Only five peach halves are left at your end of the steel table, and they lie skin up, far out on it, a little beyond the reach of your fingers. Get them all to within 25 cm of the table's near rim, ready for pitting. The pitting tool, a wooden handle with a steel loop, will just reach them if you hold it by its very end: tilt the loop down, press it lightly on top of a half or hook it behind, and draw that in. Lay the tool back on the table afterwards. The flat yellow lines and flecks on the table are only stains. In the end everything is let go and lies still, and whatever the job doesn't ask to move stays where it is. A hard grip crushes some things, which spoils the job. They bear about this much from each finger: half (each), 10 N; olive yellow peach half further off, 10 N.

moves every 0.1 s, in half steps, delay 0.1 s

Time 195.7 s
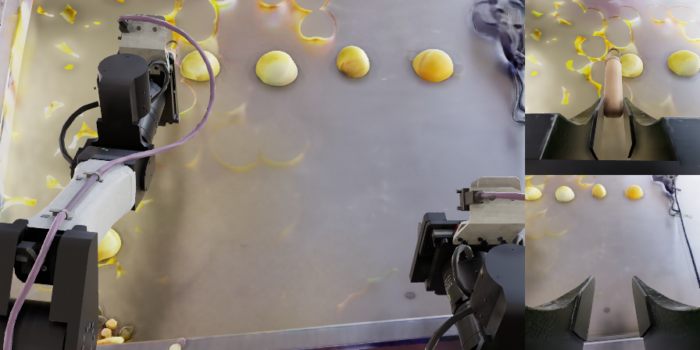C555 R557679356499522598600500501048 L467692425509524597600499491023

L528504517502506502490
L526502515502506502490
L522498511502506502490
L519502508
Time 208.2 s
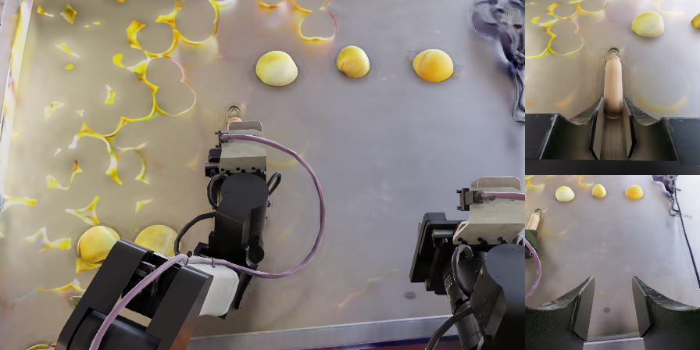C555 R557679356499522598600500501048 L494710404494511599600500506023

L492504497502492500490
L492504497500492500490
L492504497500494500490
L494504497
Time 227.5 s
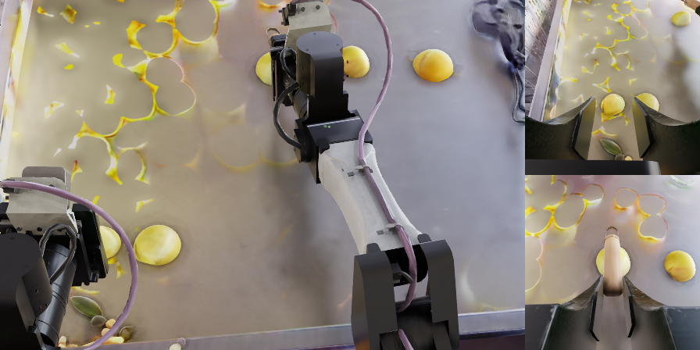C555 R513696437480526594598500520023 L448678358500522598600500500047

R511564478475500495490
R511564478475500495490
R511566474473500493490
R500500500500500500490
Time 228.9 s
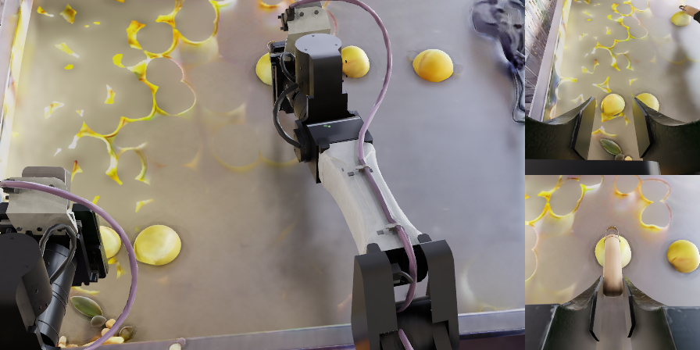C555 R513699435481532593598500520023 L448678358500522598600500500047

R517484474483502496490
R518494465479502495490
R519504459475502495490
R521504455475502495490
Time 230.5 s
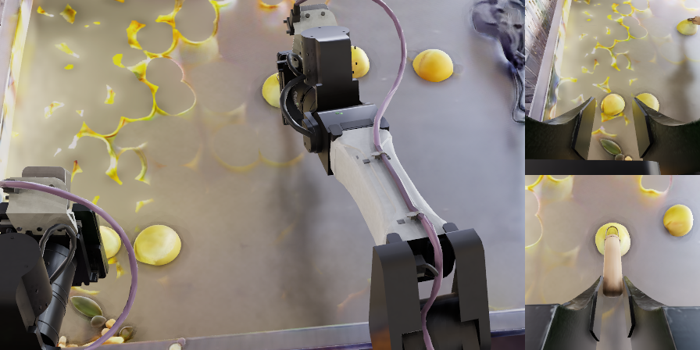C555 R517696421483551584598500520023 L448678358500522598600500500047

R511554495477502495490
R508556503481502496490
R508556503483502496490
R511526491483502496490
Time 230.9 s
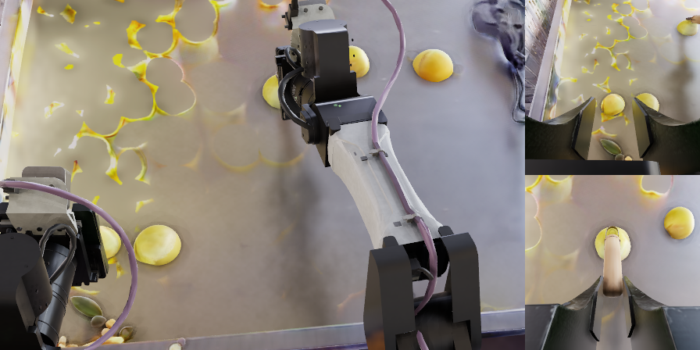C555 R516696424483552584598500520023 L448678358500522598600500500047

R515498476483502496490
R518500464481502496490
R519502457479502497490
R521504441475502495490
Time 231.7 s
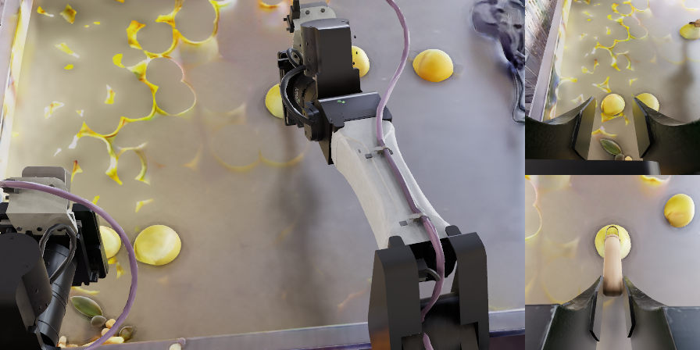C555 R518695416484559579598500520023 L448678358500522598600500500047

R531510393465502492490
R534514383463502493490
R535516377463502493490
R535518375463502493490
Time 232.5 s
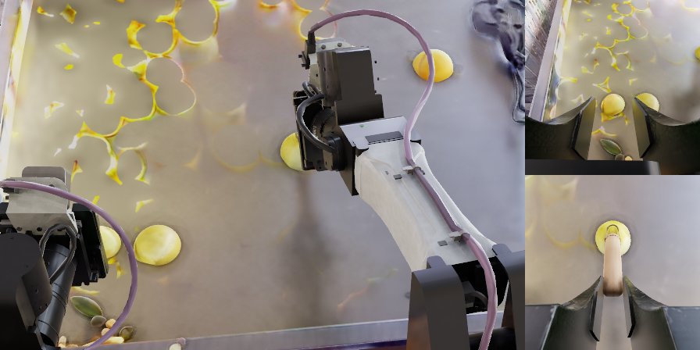C555 R523692391486570570598500520023 L448678358500522598600500500047

R535528365463502493490
R535530363463502493490
R537532360463502493490
R535534365463502493490
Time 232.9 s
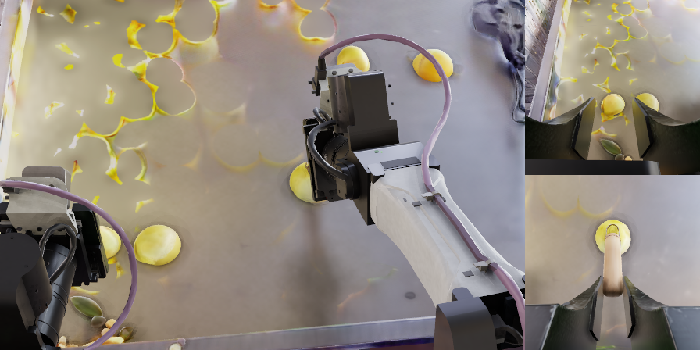C555 R526692380486573566598500520023 L448678358500522598600500500047

R534536369463502493490
R532536383463502493490
R529536392465502492490
R523530412473500493490
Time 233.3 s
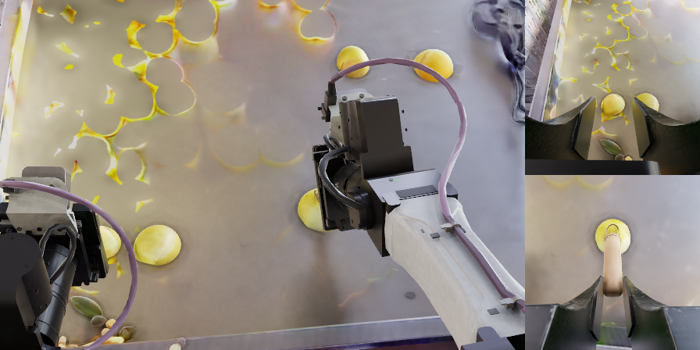C555 R528691369487576564598500520023 L448678358500522598600500500047

R517522427481500496490
R513506446498500498490
R511492462510500501490
R508476483525500503490
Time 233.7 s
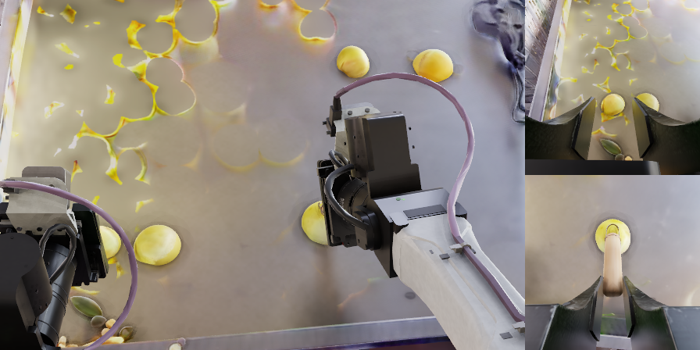C555 R529692363487575565598500520023 L448678358500522598600500500047

R504458503535502506490
R502448534545502508490
R501438558554502509490
R505446584552504510490
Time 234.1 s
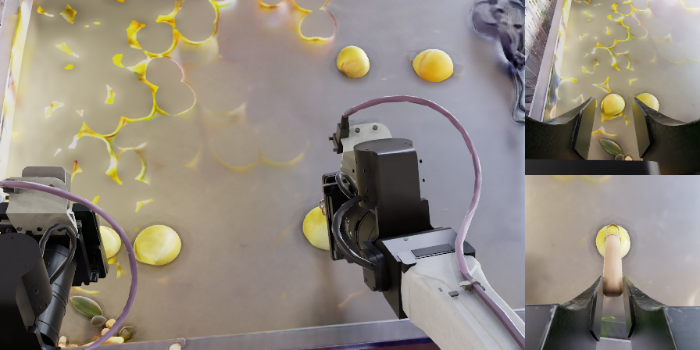C555 R529691363485566574598500520023 L448678358500522598600500500047

R510456595545504506490
R511472605537504505490
R511494605527504503490
R508490610525504503490
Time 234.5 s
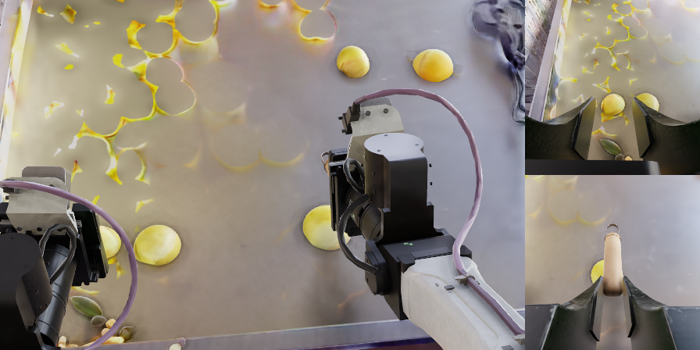C555 R531690377485550585599500517023 L448678358500522598600500500047

R508478612527504503490
R505470586523502503490
R509476584521502503490
R509484586520502501490
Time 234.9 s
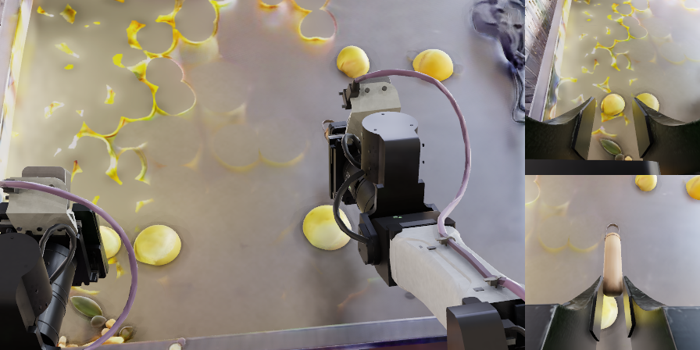C555 R531690390486542590599500515023 L448678358500522598600500500047

R511490601520502501490
R510496575514502502490
R510496575514502502490
R508492582516502502490
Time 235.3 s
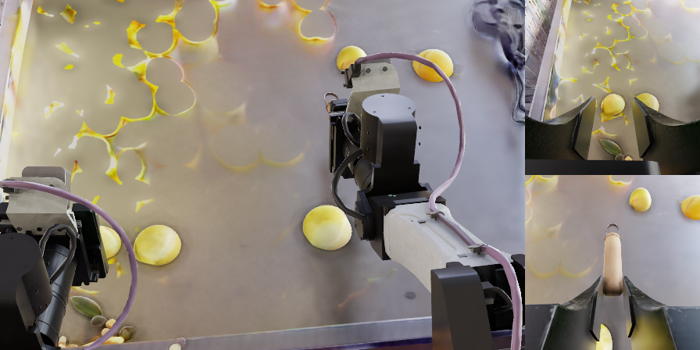C555 R533692401488537592599500514023 L448678358500522598600500500047

R509490600520504501490
R510494575516502502490
R513500571514504502490
R517498570512504502490
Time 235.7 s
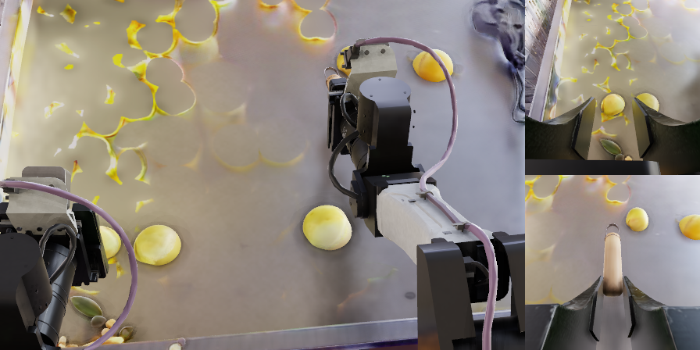C555 R533693414488530595599500512023 L448678358500522598600500500047

R516494577514504502490
R516498566512504502490
R514500549508504501490
R519500536506504501490
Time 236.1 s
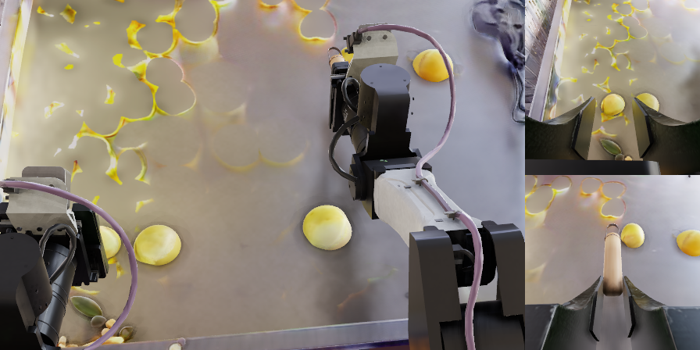C555 R535694424490524597599500511023 L448678358500522598600500500047

R522500528504504501490
R527500525504506501490
R527502523502506502490
R525504521
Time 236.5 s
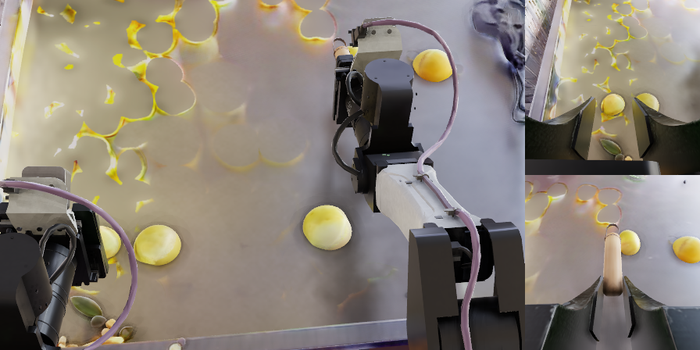C555 R537693427491522597600500509023 L448678358500522598600500500047

R523506519502504500490
R522508517
R520510516500504500490
R516508514
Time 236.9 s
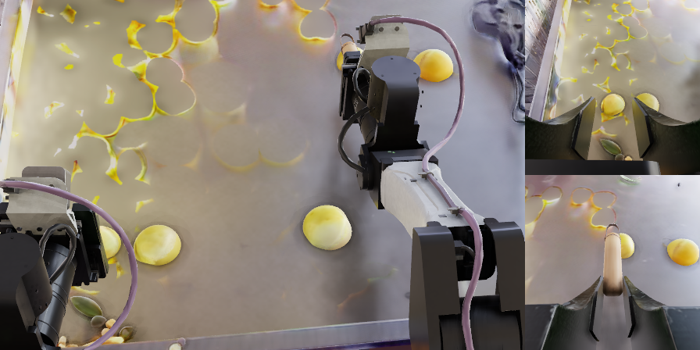C555 R539693428493521597600500508023 L448678358500522598600500500047

R511506511
R507504509
R507506509
R507504509
R507504509
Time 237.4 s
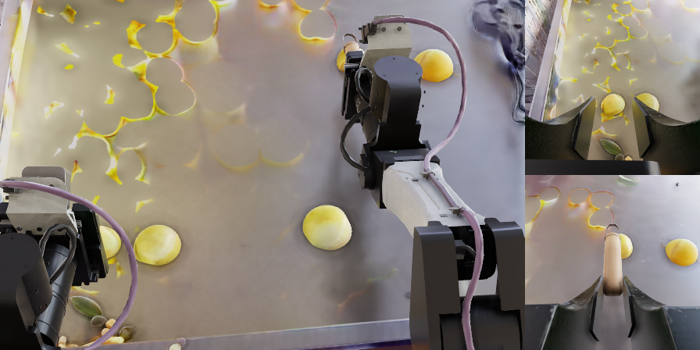C555 R540693429493520598600500507023 L448678358500522598600500500047

R507508505
R508510501
R506510499
R502508500
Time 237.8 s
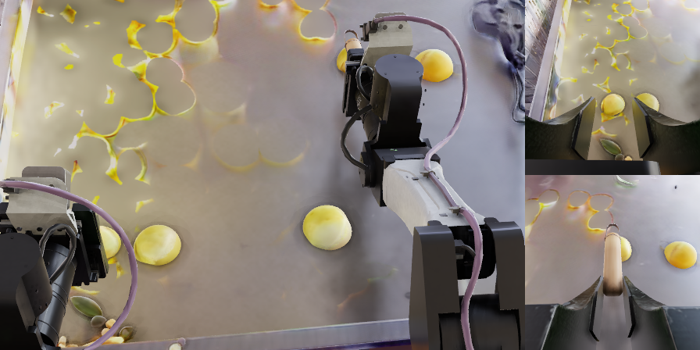C555 R541693430493520598600500507023 L448678358500522598600500500047

R500504500
hold
hold
hold
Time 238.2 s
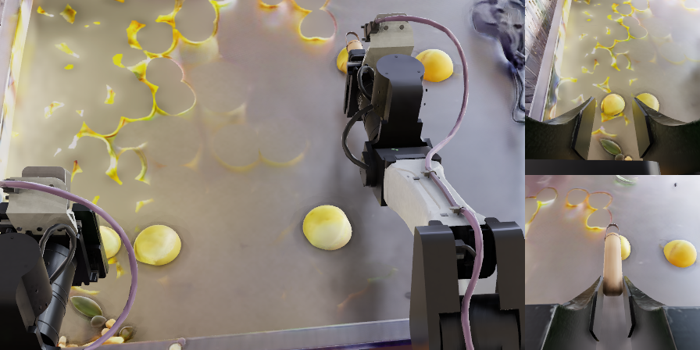C555 R541694430493521598600500507023 L448678358500522598600500500047

hold
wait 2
R503500526
R507502552500502500490
R512506561
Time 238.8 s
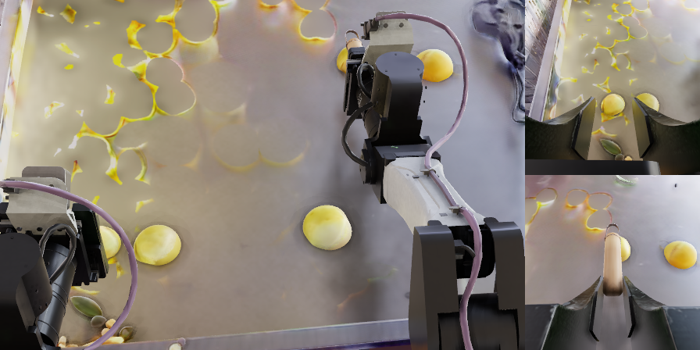C555 R541693433493520598600500507023 L448678358500522598600500500047

R519520552492504501490
R520534530486504500490
R518540512482504500490
R511554493476502499490
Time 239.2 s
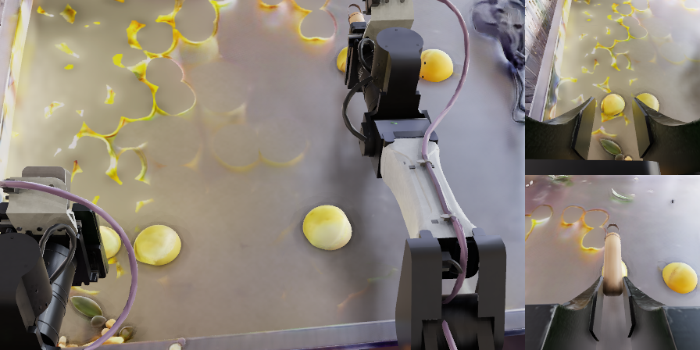C555 R543692442495518598600500505023 L448678358500522598600500500047

R506558483474500499490
R503556479474500499490
R503554479476500499490
R505548479478500499490
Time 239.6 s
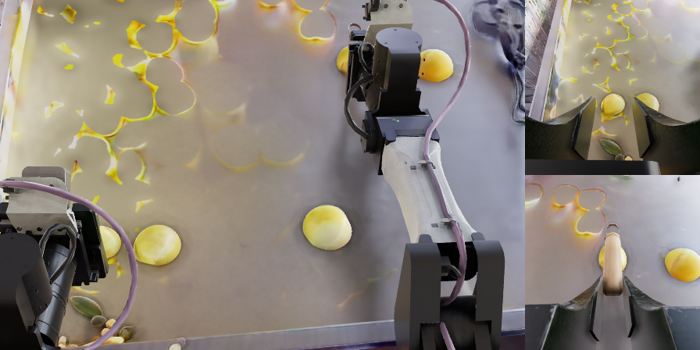C555 R543699440495530595600500505023 L448678358500522598600500500047

R505546479480502501490
R505544479480502501490
R505552475476502499490
R500500500500500500490
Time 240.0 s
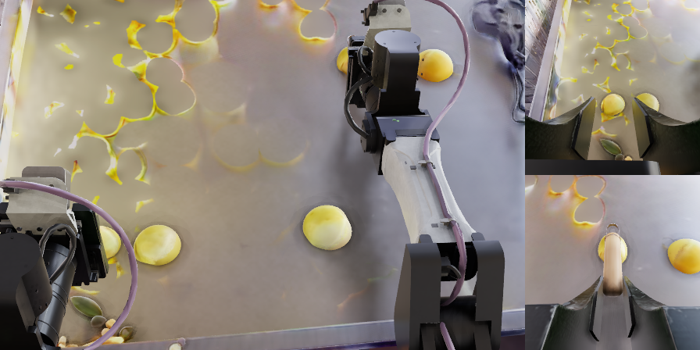C555 R543701439495533594600500505023 L448678358500522598600500500047

R500500500
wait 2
R502476498
R501450496
R501446492
R502442488500500500490
R502450482496500501490
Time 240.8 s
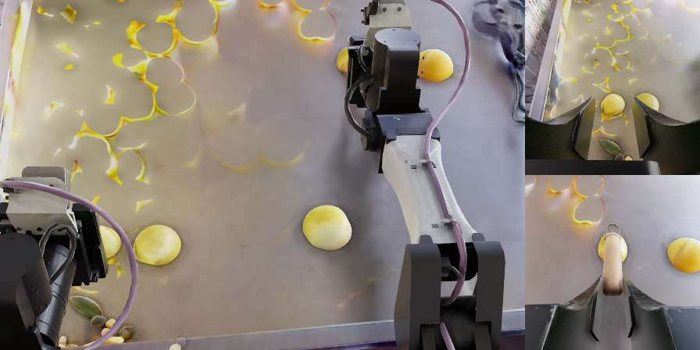C555 R543701439495534594600500505023 L448678358500522598600500500047

R503458475490500501490
R504468467486502500490
R503480461482502500490
R505480457482500500490
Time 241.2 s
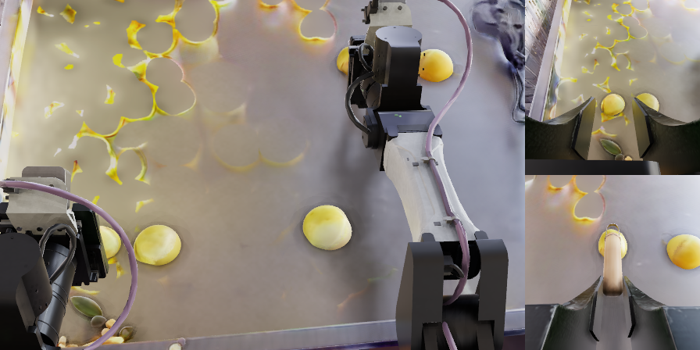C555 R543700436495538592600500505023 L448678358500522598600500500047

R502478455482500500490
R504478451480500501490
R504478449480500499490
R505480445480502499490
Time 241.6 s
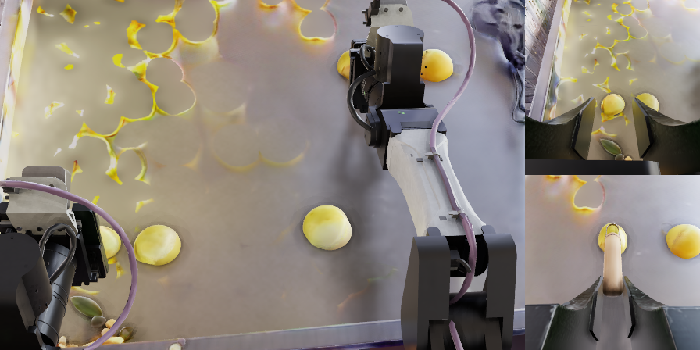C555 R543700432495543590600500505023 L448678358500522598600500500047

R505480441478502499490
R504482439478500501490
R504484437476500499490
R504484439476500499490
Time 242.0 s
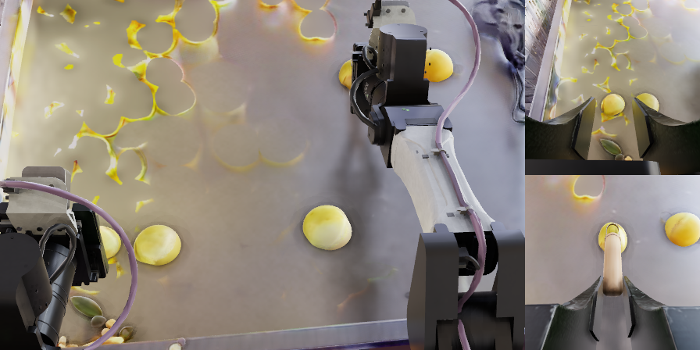C555 R544698427495549587600500505023 L448678358500522598600500500047

R505486441476500499490
R504514455476500499490
R504540467474502499490
R502536484480502501490
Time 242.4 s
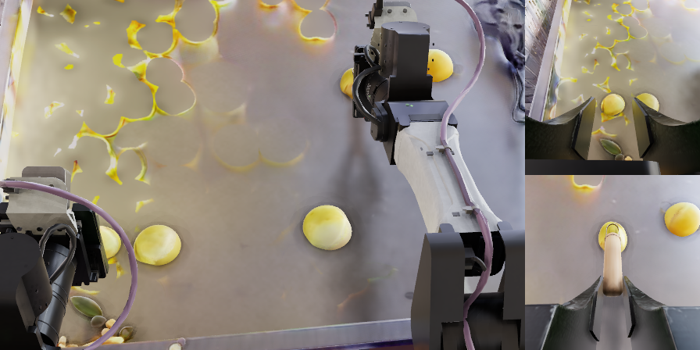C555 R544697424495553585600500505023 L448678358500522598600500500047

R502532498484500500490
R501534506488500500490
R501534508490500499490
R501504492492500501490
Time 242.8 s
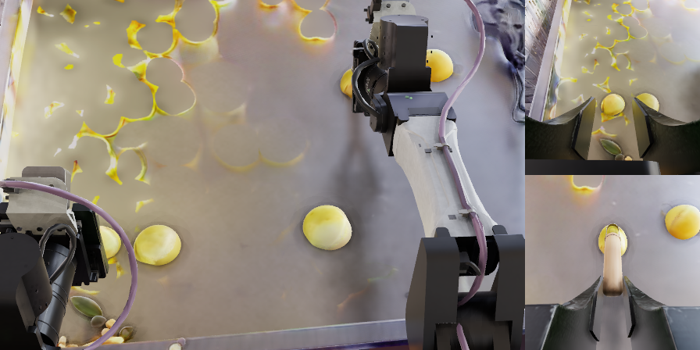C555 R544698427496553584600500505023 L448678358500522598600500500047

R503476479492500501490
R504478465488500500490
R504480455484502500490
R506480439480502499490
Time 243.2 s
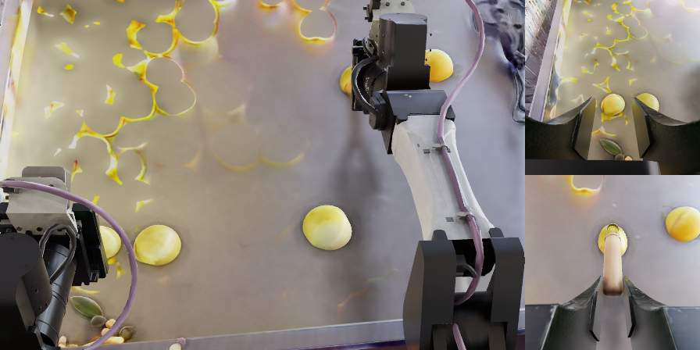C555 R544698427496554584600500505023 L448678358500522598600500500047

R505482427476502499490
R505484415474500499490
R505488409472500500490
R505490399472500500490
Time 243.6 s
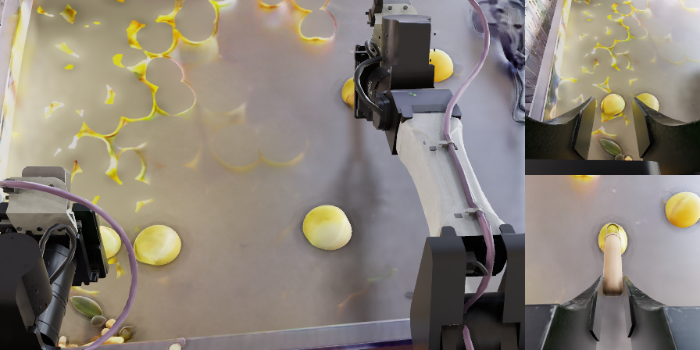C555 R544696420496559580600500505023 L448678358500522598600500500047

R507494392470500500490
R507496382470500500490
R509498380469502498490
R508502374469502498490
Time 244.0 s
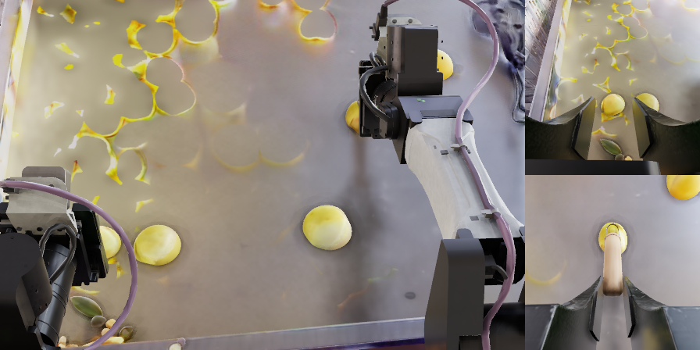C555 R545695407496567574600500505023 L448678358500522598600500500047

R508504374469502498490
R508508370470500500490
R508510368470500500490
R507512366470500500490
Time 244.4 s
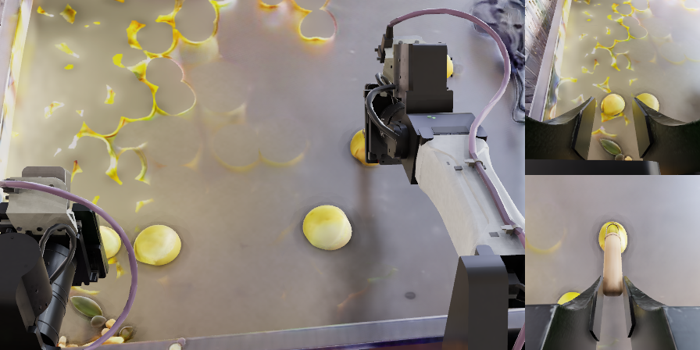C555 R545693393496572569600500505023 L448678358500522598600500500047

R509516364468502500490
R509518362469502498490
R509518360468502498490
R509520364469502498490
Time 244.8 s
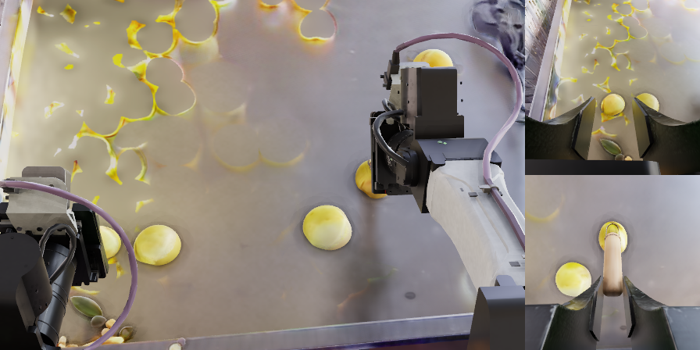C555 R546693380496576565600500505023 L448678358500522598600500500047

R508522368470500500490
R507524380472500500490
R506524390472500500490
R505516415482502500490
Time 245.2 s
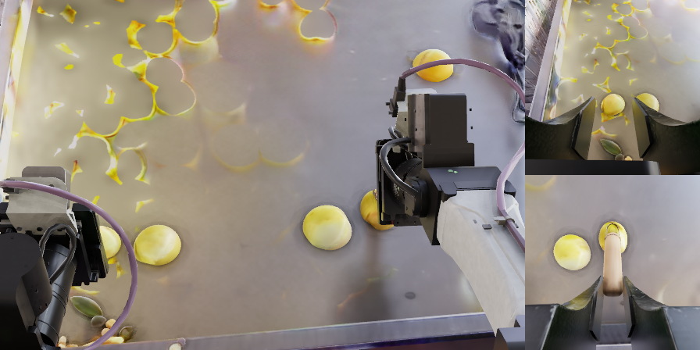C555 R547692370497578563600500505023 L448678358500522598600500500047

R506508433490502499490
R506492449504502499490
R504478467518500502490
R504460485532500502490
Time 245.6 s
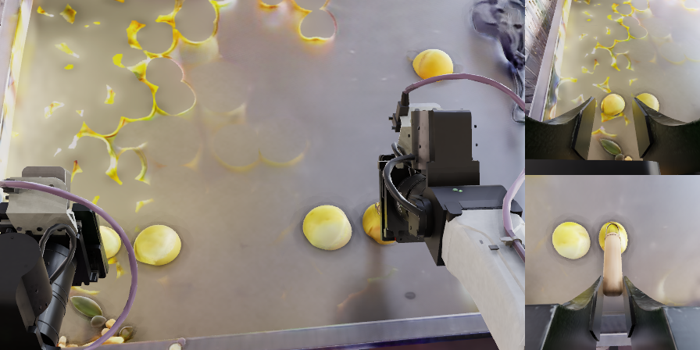C555 R547693364497577564600500505023 L448678358500522598600500500047

R505444505545502502490
R507438537555502501490
R510438563561502502490
R519448584555504501490
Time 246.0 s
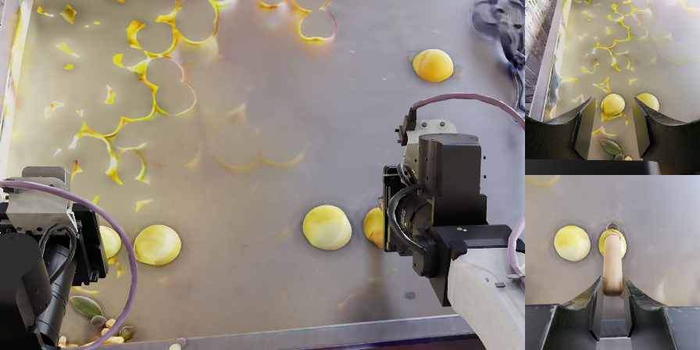C555 R547691365496567574600500505023 L448678358500522598600500500047

R524460594546506500490
R525478600536506501490
R517482574526502501490
R518470578526502501490
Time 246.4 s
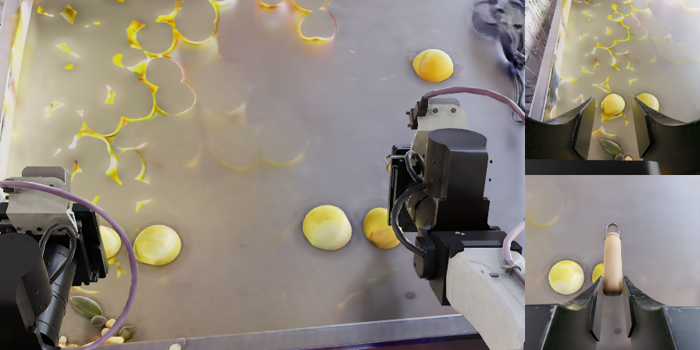C555 R551692378499554584600500501023 L448678358500522598600500500047

R519458586530502500490
R521464602530502500490
R515474573524502499490
R515480569520502499490
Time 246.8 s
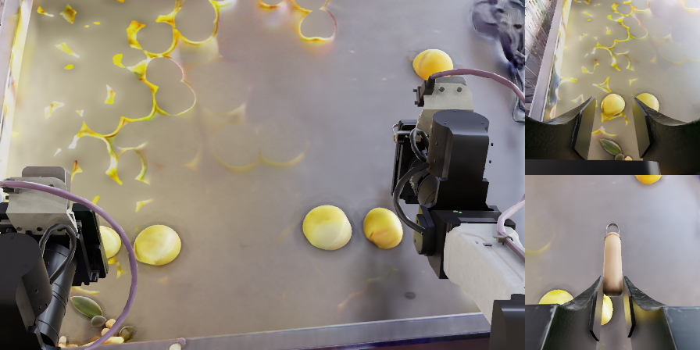C555 R555692391501546589600500499023 L448678358500522598600500500047

R518478576522502499490
R522474596526502499490
R521476572522502499490
R521480568520502499490
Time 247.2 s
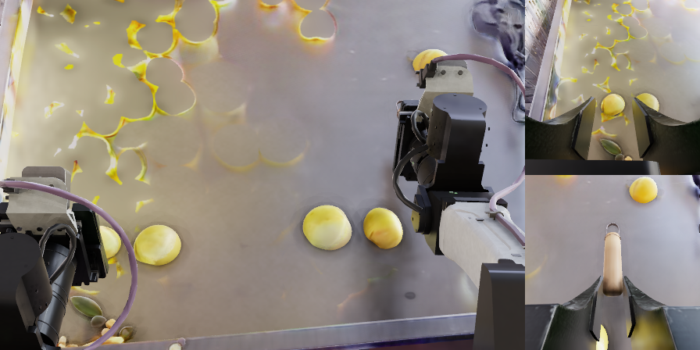C555 R557694402503540591600500497023 L448678358500522598600500500047

R519478574522502499490
R522478594524502499490
R517482568520502499490
R520484564518504500490
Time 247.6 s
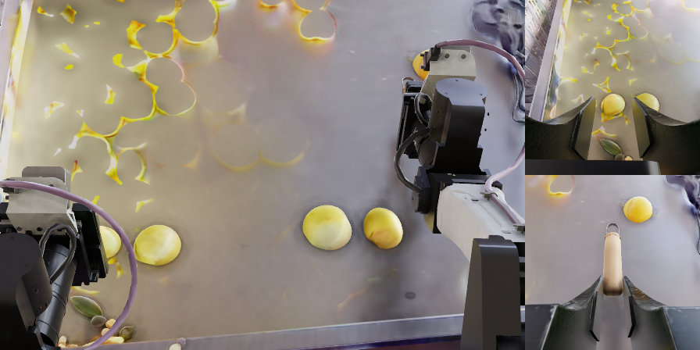C555 R560695414504534594600500496023 L448678358500522598600500500047

R520482562518504500490
R523478570520504499490
R523482558518504500490
R519484542514504500490
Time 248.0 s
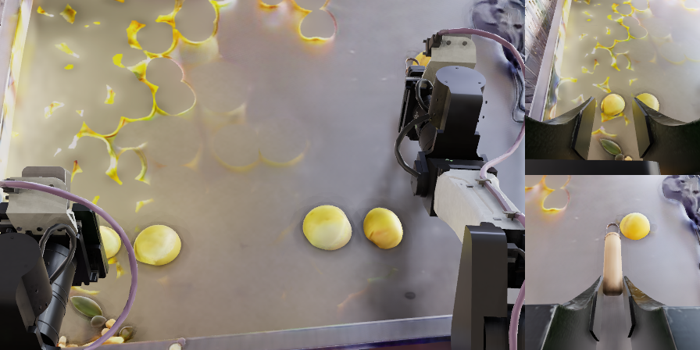C555 R563696423505529595600500495023 L448678358500522598600500500047

R522480529512504500490
R523478523512504500490
R525478519510504501490
R524480517510504501490
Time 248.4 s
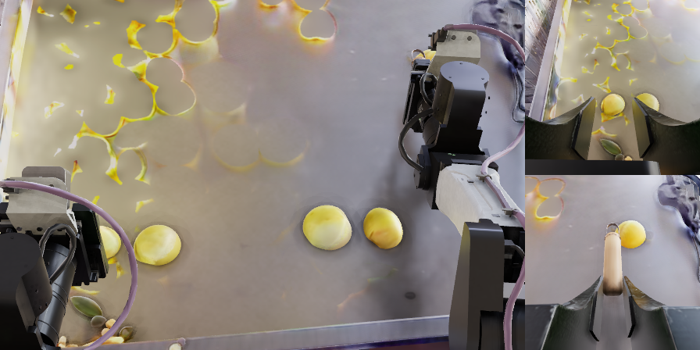C555 R565696426507527596600500493023 L448678358500522598600500500047

R522484515508504499490
R520486514508504499490
R520486514508504501490
R518486512506502501490
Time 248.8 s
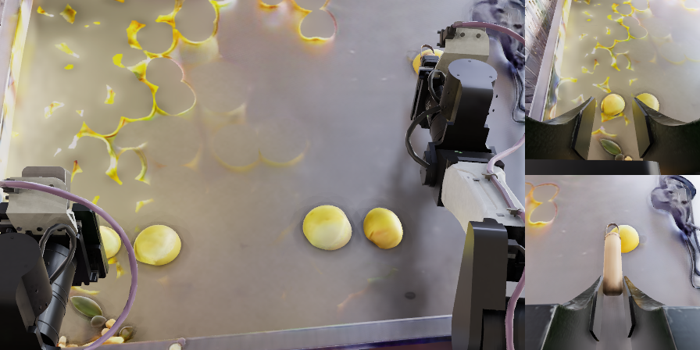C555 R568696427508526596600500492023 L448678358500522598600500500047

R513486510506502499490
R509484507506502499490
R503488506
R501488504
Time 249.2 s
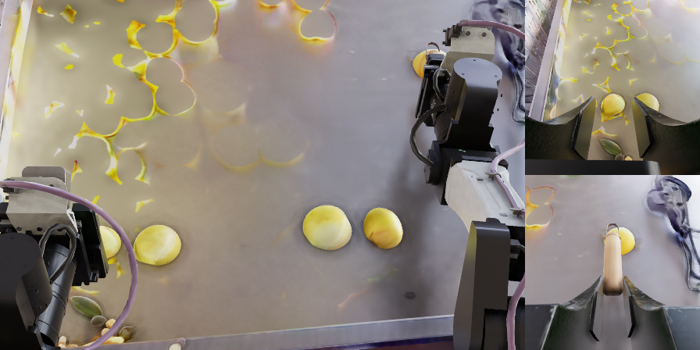C555 R570696428509525596600500491023 L448678358500522598600500500047

R501488506
R501488506
R501490504
R500494502
R500496502
hold
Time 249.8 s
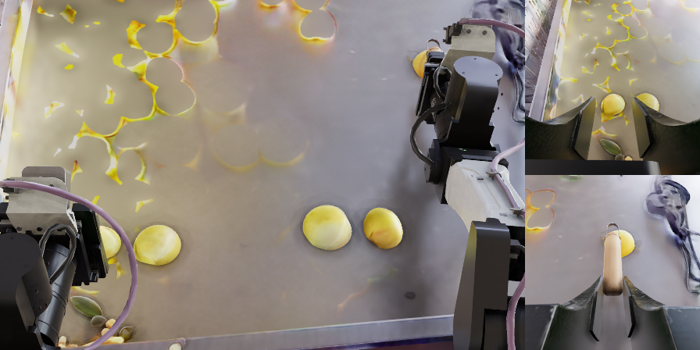C555 R570695429509523597600500491023 L448678358500522598600500500047

hold
hold
hold
hold
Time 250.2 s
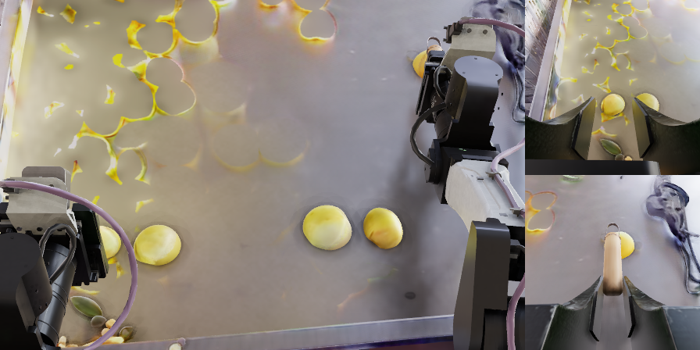C555 R570694429509523597600500491023 L448678358500522598600500500047

hold
R509502525
R519500552500502500490
R526504561
R532520546488504502490
R529540521480504503490
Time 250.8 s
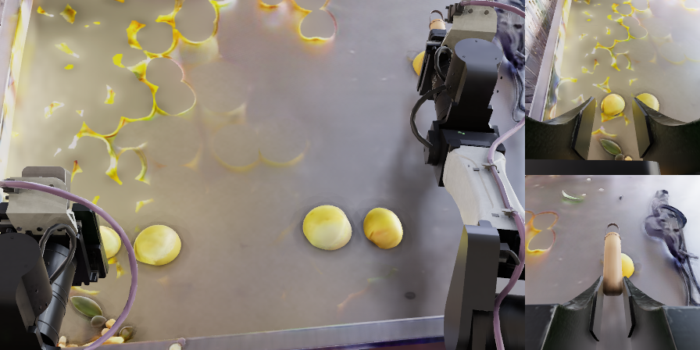C555 R571690439510515598600500490023 L448678358500522598600500500047

R525552503476504503490
R514568486468502504490
R507572477466502504490
R503570473466502504490
